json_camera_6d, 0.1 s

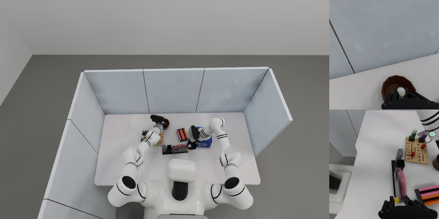R 168 254 1335, -42 54 73, -8 -82 57, 28. L -13 108 1529, 20 -18 96, 96 20 -17, 19. Camera 1381, -2 -57 -82
{"right": {"position": [0.168, 0.254, 1.335], "rotation": [-0.903, -0.180, -0.389, -0.081, -0.819, 0.568], "gripper": 0.028}, "left": {"position": [-0.013, 0.108, 1.529], "rotation": [0.168, -0.963, -0.211, 0.965, 0.205, -0.165], "gripper": 0.019}}

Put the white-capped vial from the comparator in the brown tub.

{"right": {"position": [0.168, 0.254, 1.335], "rotation": [-0.903, -0.180, -0.390, -0.082, -0.818, 0.569], "gripper": 0.028}, "left": {"position": [-0.013, 0.108, 1.529], "rotation": [0.167, -0.963, -0.211, 0.965, 0.204, -0.165], "gripper": 0.000}}
